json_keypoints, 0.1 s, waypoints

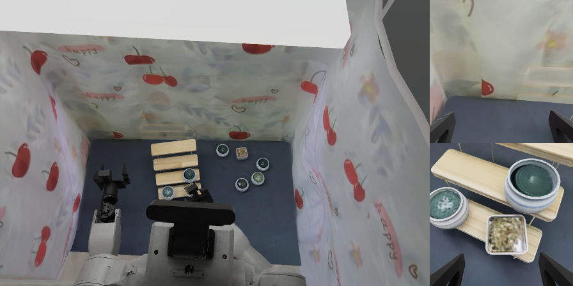R 369 54 140, 61 45 -66, 59 -81 0, 70. L 445 388 248, 97 13 -20, 13 -99 1, 89. Camera 15 -48 1486, 41 1 -91, 6 -100 1
{"right": {"points": [295.4, 0.2, 218.6, 342.0, 90.1, 140.0, 395.3, 17.2, 140.0]}, "left": {"points": [328.2, 372.6, 272.6, 451.9, 333.9, 248.5, 437.4, 442.0, 247.7]}}

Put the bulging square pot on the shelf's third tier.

{"right": {"points": [293.9, -2.9, 229.4, 340.8, 87.9, 151.5, 394.5, 13.4, 151.2]}, "left": {"points": [327.9, 372.9, 272.1, 451.6, 333.4, 248.4, 437.4, 442.4, 247.5]}}
